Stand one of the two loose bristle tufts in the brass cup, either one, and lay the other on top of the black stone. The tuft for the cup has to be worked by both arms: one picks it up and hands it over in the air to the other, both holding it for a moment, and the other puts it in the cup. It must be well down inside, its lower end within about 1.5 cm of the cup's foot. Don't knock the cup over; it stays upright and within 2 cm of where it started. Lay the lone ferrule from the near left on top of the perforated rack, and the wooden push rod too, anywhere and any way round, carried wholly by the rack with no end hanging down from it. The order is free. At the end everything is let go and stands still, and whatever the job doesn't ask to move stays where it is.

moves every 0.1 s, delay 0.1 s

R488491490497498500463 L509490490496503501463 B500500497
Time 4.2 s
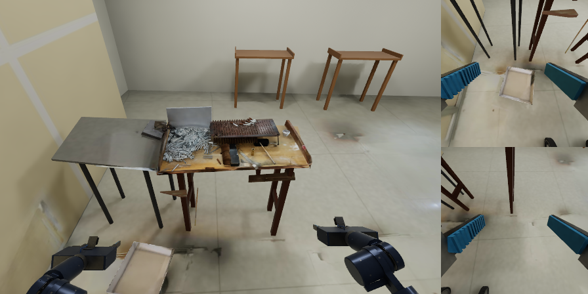C536 R599683376501570572600498500092e605639251 L386691362496566575600505502091e385642234 E500536

R475483480494497499463 L517476483493505501463
R464475472491496499480 L525468474489507501480
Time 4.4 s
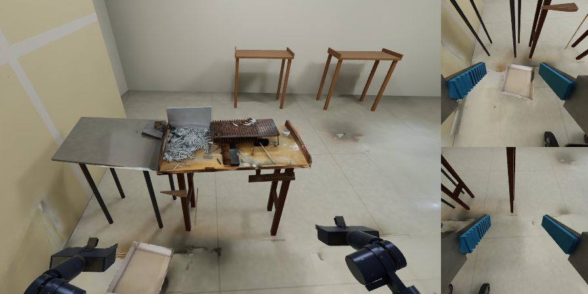C536 R597680373500571570600498501067e605639251 L388689359496569572600506499067e385642234 E500536

R457470467489494499500e507495514 L529463468486508501500
R455469466489494499500e510492521 L531460466486509502500
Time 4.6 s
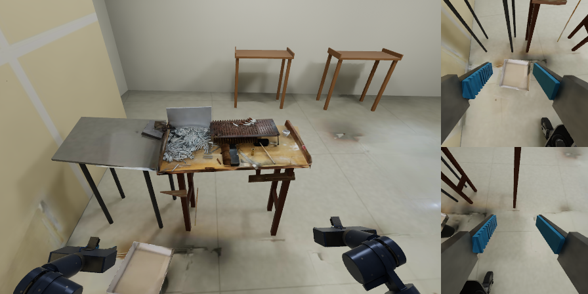C536 R586673365497578563600498506057e604639253 L395681350500578562599507492057e383642237 E500536

R458469465489494498500 L532460466486509502500
R456468465489494499500 L531460467486509501500
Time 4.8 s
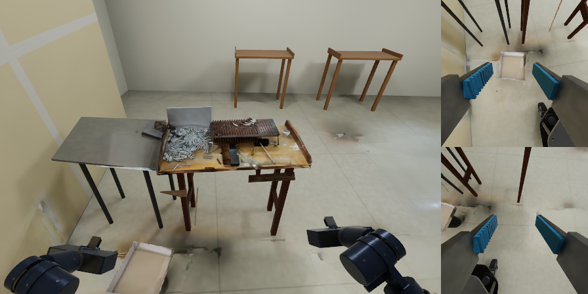C536 R580668359497582558600497509056e604637257 L400675344501583555599508486056e384642242 E500536

R455467465489494499500e483488532 L532459467486509501500
R455467466490494499500e482485535 L532459467486509502500
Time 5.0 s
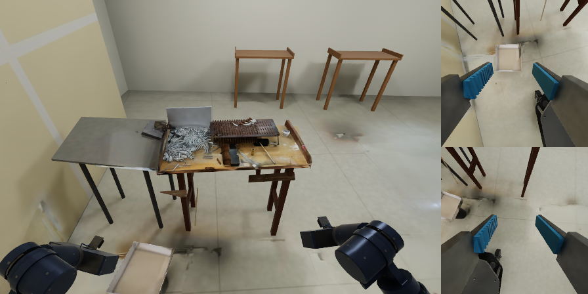C536 R567660350494587549599498515056e599635265 L408665334504591542597507476056e389640253 E500536

R457467466490494499500 L533459467486509502500
R455466466489494499500 L533460467487509501500
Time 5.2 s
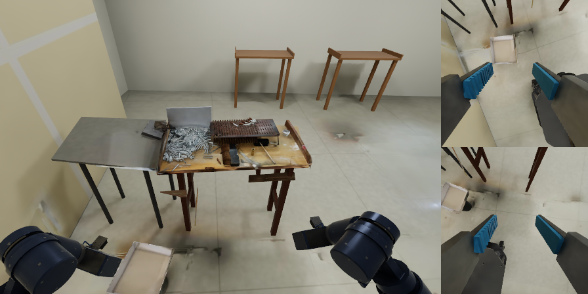C536 R561655344494590543598498518056e595632270 L413659329504594534596506471056e393638261 E500536

R455466466489494499500 L532461467487509501500
R463472472492494500500e467479522 L525468474489509501500
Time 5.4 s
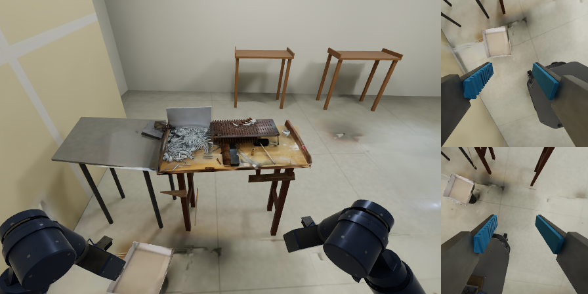C536 R552648337493593536598499522056e586628276 L421652322506597524594502466056e395633273 E500536

R470478477494495500500e476482517 L517473472489509504500e459448558
R485488488496498499500 L508483485494506502500e487471529
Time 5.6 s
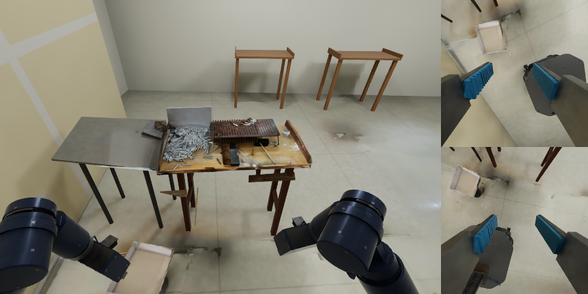C536 R545643332491595530597501526056e580625280 L426646316506599515592501461056e385624285 E500536

R495496496 L503493498
L501498501
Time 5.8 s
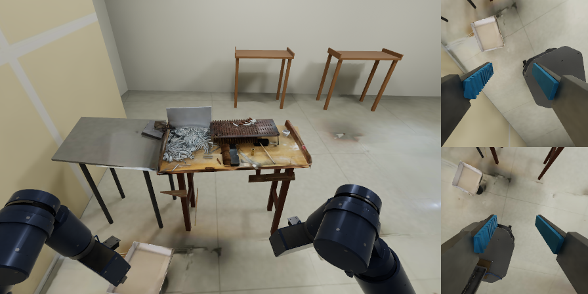C536 R542641330492596528596500527056e577623281 L428643314506599512590500457056e382618290 E500536

L502498501
L502498500
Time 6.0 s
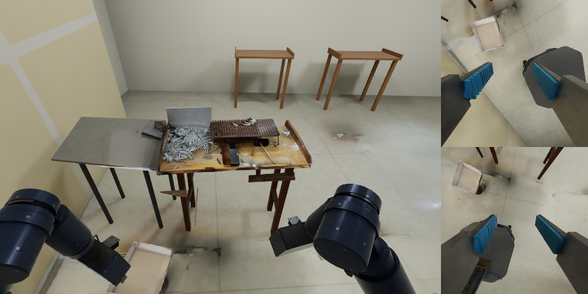C536 R542641330492596528596500527056e577622281 L428643314506599512590500457056e382618290 E500536

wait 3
B505500500
B510499500
B514498500
B518498500
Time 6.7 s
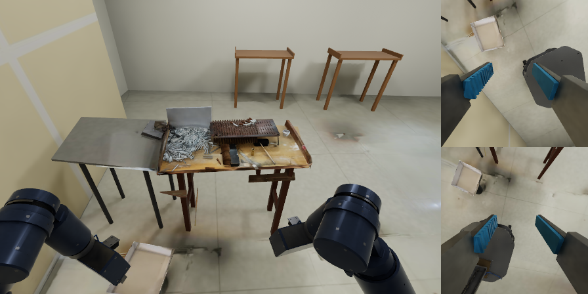C536 R542641330492596528596500527056e577622281 L428643314506599512590500457056e382618290 E500536

B520497500
B521497500
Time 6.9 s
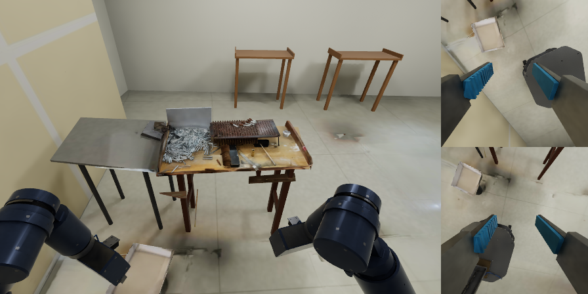C536 R542641330492596528596500527056e577622281 L428643314506599512590500457056e382618290 E500536

B521497500
B521496500
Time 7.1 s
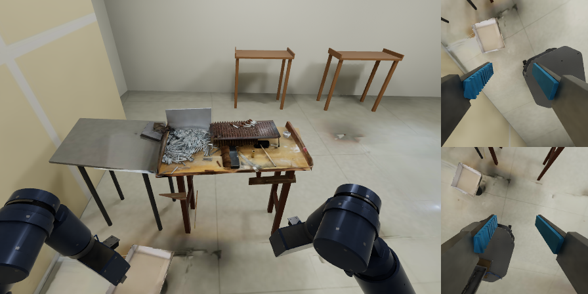C536 R542641330492596528596500527056e577622281 L428643314506599512590500457056e382618290 E500536

B521496500
B521496500
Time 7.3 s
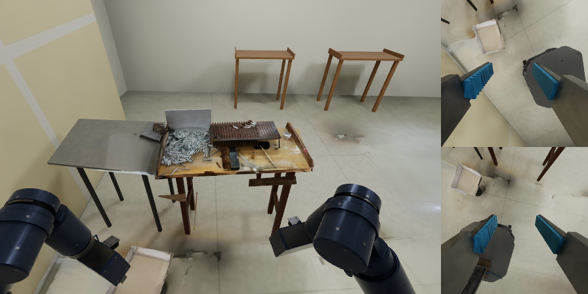C536 R542641330492596528596500527056e577622281 L428643314506599512590500457056e382618290 E500536

B521496500
B521496500
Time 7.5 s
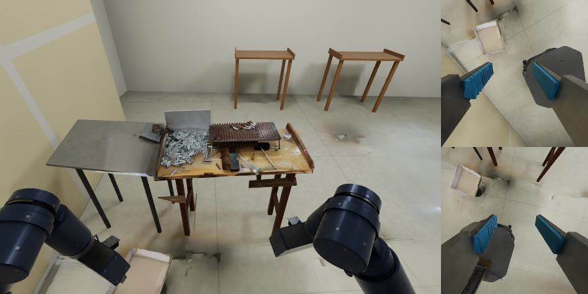C536 R542641330492596528596500527056e577622281 L428643314506599512590500457056e382618290 E500536

B521496500
B521496500
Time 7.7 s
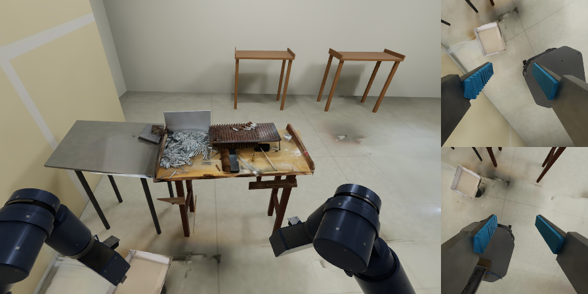C536 R542641330492596528596500527056e577622281 L428643314506599512590500457056e382618290 E500536

B521496500
B521496500
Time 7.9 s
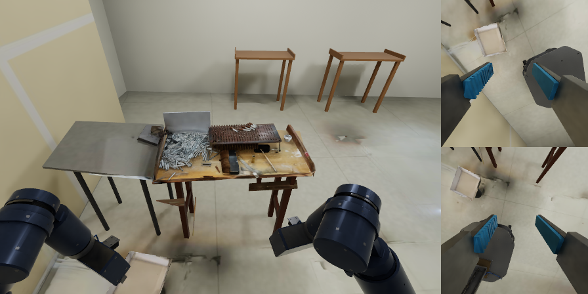C536 R542641330492596528596500527056e577622281 L428643314506599512590500457056e382618290 E500536

B520496500
B520496500
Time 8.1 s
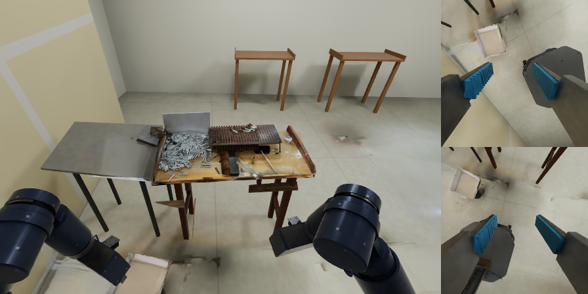C536 R542641330492596528596500527056e577622281 L428643314506599512590500457056e382618290 E500536

B520496500
B521496500
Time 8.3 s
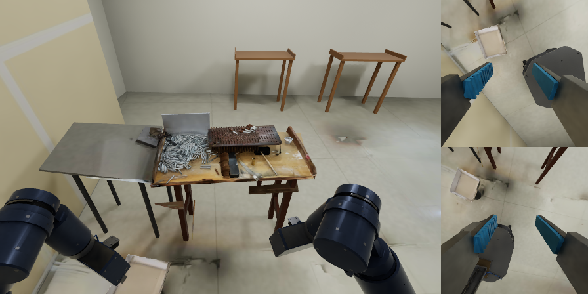C536 R542641330492596528596500527056e577622281 L428643314506599512590500457056e382618290 E500536

B521496500
B521496500
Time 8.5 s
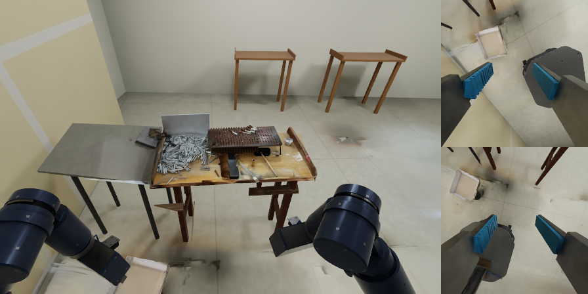C536 R542641330492596528596500527056e577622281 L428643314506599512590500457056e382618290 E500536

B521496500
B521496500
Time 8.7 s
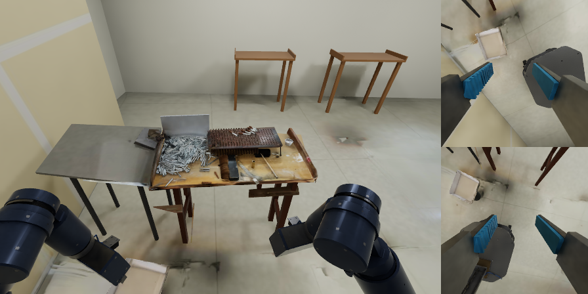C536 R542641330492596528596500527056e577622281 L428643314506599512590500457056e382618290 E500536

B521496500
B521496500
